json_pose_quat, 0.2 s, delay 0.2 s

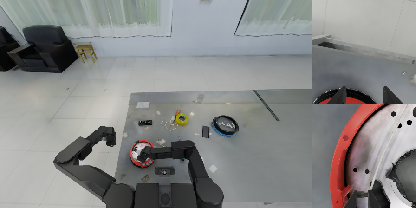R 308 187 78, 0 41 -91, 91 -37 -17, 11. L 392 416 188, -4 17 -98, 98 21 0, 39. Camera -91 21 1158, 69 3 -72, 2 -100 -2
{"right": {"position": [0.308, 0.187, 0.078], "rotation": [0.175, -0.821, -0.532, -0.113], "gripper": 0.011}, "left": {"position": [0.392, 0.416, 0.188], "rotation": [0.068, -0.626, -0.774, -0.056], "gripper": 0.039}}

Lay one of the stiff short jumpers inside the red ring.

{"right": {"position": [0.309, 0.183, 0.073], "rotation": [0.175, -0.821, -0.531, -0.113], "gripper": 0.026}, "left": {"gripper": 0.040}}
